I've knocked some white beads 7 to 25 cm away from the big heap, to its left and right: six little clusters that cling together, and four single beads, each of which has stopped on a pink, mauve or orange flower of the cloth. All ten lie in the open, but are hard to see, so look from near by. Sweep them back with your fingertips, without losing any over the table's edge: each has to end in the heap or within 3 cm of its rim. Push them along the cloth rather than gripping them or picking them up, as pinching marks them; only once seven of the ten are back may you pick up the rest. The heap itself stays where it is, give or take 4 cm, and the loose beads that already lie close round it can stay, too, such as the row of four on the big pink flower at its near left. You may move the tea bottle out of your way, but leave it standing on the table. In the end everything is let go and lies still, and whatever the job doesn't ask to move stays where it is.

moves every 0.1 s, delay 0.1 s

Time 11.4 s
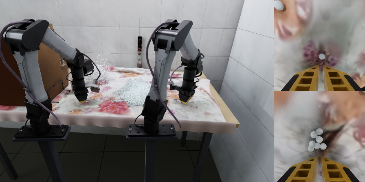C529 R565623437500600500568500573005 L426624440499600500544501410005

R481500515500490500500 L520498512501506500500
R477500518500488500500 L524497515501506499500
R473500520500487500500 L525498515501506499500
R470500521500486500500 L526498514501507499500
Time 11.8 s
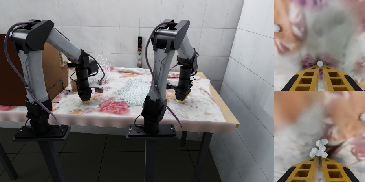C529 R560623441500600500561500579005 L431624442498600499539500408005

R468500520500485500500 L527498513501507499500
R467500519500485500500 L527498513501507499500
R467500518500485500500 L528498512501507499500
R466500517500485500500 L527498512501507499500
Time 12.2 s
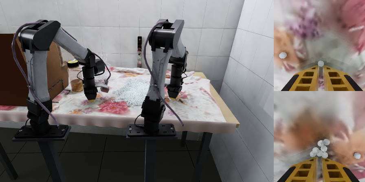C529 R549623448500600500546500589005 L439624445498600500531501405005

R468500514500486500500 L527498511501507499500
R470500512500487500500 L527498510500507499500
R474500509500489500500 L528498509500507499500
R477500508500490500500 L527498508500508499500
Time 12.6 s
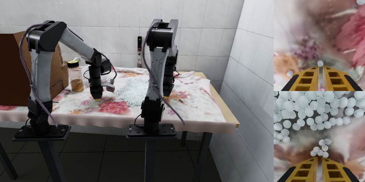C529 R541623452500600500535500594005 L446624447498600501526501403005

R482500506500492500500 L527499508500508499500
R486500504500494500500 L527499507500508499500
R492498502500497500500 L528499506500509499500
R495496501 L528499505500509499500
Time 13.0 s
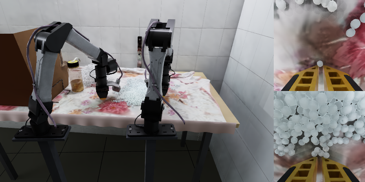C529 R536623454500600500529500596005 L454624449498600501519501402005

R498492501500500500500 L527499505500509499500
R501489501500502500500 L527499505500509500500
R505486501 L527499504499509500500
R508485501501503500500 L528499504499509500500
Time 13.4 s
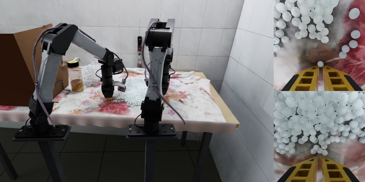C529 R536620454500600499529501596005 L462624451499600501511501401005

R515485502501503500500 L526499503500508499500
R519485501501503500500 L525499503500508499500
R523487502501502500500 L520499502500507500500
R524490502501501500500 L517500502500506500500
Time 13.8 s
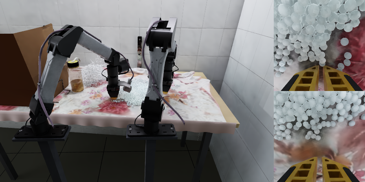C529 R543616455501600501536499593005 L470624451499600502504502400005

R525495502500500500500 L506493503500503500500
R524500501499500501500 L498486505
R521505500 L485480512500500499500
R519506500498499501500 L477475521
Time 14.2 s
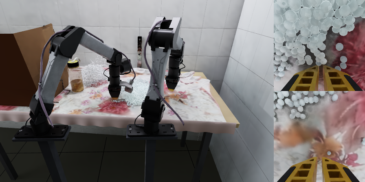C529 R552614457502600503540497592005 L469624450497600499502499400005

R515506500498498502500 L474472525503499497500
R513507500498499502500 L469471527504499497500
R511509499 L467473526504500497500
R510510499498499502500 L463477526503500498500
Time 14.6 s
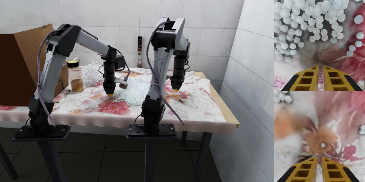C529 R558615457501600502542498591005 L460620457498600499506499400005

R506508500 L472482518503501499500
R505508501 L471486517503502499500
R504509501499499501500 L468488519503502499500
R505511500 L461490522
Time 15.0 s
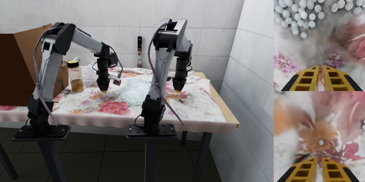C529 R560617457501600501543499590005 L452619462498600499507499400005

R504510500 L469489518
R502509500500499501500 L474493515502502499500
R501508501500499501500 L478496514503502499500
R500508500 L478498514503501499500
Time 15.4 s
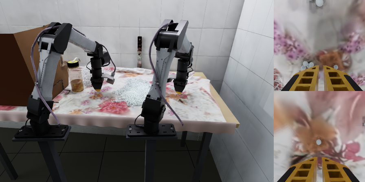C529 R562619458501600501544498590005 L442620467498600498508499400005

R499509498499500502500 L479499513
R499509498 L482499511
R498508498 L486499509
R497509497 L489502506
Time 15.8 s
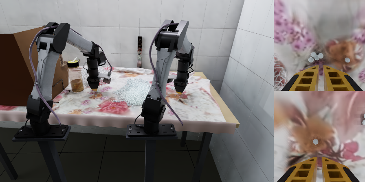C529 R563620458502600502544498590005 L437620470499600500509500400005

R496509497 L491504505
R496510496 L492506504
R496510496498499502500 L491508504
R496510495498499502500 L491509504
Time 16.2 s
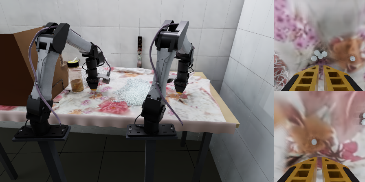C529 R563620459502600502545497589005 L436621471500600501508501400005

R495510495497499502500 L491509503
R495510494497499502500 L492507502
R495510494497499503500 L493505501
R495509494497499502500 L493504501
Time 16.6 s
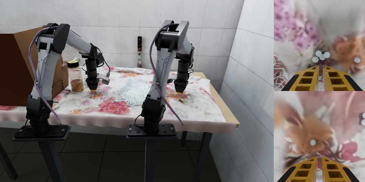C529 R563620459502600502545497589005 L435623471500600501508501400005

R495508494498499502500 L494503502
R495505495 L495503502
R497503497 L497502501
R498501499
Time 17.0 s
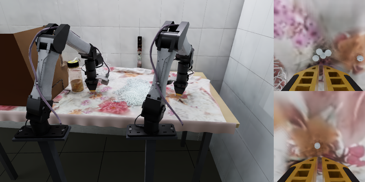C529 R562622458501600500545499590005 L434624472499600500508500400005

hold
hold
hold
hold
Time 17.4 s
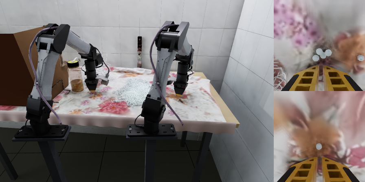C529 R562623457500600500544500590005 L434624472499600500507500400005

hold
R497500503 L503498501
R495499504500498500500 L505497501
R490499507500497500500 L511497501500502500500
R486499509500495500500 L517496502500504500500
R481499512500493500500 L525496503501506500500
R478499513500492500500 L534495503501508500500
R478499512500492500500 L540496501501509500500
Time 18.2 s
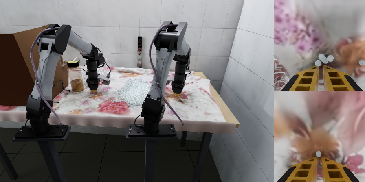C529 R558623460500600500539500592005 L438624473499600501503501400005

R478499512500492500500 L541496500501510500500
R477499511500492500500 L542496499501510500500
R477499511500492500500 L542496497500510500500
R477499511500492500500 L540496497500509500500
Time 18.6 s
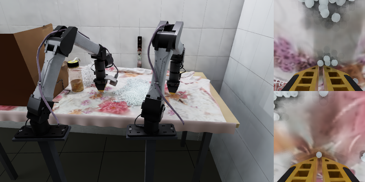C529 R551623463500600500531500595005 L450624472499600501493501400005

R477499510500492500500 L537496496500509500500
R476499510500492500500 L532496496500508499500
R476499509500492500500 L529496496500507499500
R476499509500492500500 L523496496500505499500
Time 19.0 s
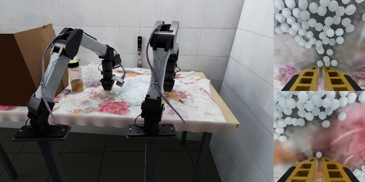C529 R544623466500600500523500597005 L459624472499600501485501401005

R476499508500492500500 L520496496500505499500
R477499507500492500500 L513488495500500497500
R478499506500493500500 L508481494500497494500
R483499505500495500500 L503469487501494492500
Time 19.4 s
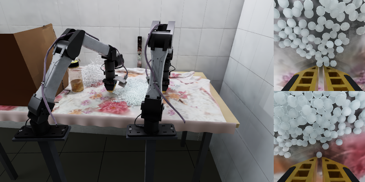C529 R537623468500600500515500599005 L462624471500600501483501401005

R487499504500496500500 L498458479501492491500
R490499503 L499453479502493491500
R494497502500500500500 L499451478503492491500
R496495502500502500500 L496455473502492492500
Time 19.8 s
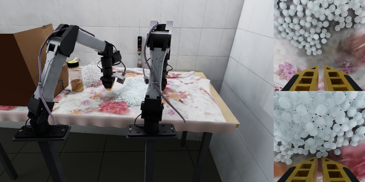C529 R535623468500600500512500599005 L460615465506600502489503401005

R498493502500504500500 L493458469501492493500
R501489503501506500500 L493457467500492492500
R505485505501507500500 L494458466501492492500
R507482508502508500500 L494460465500492492500
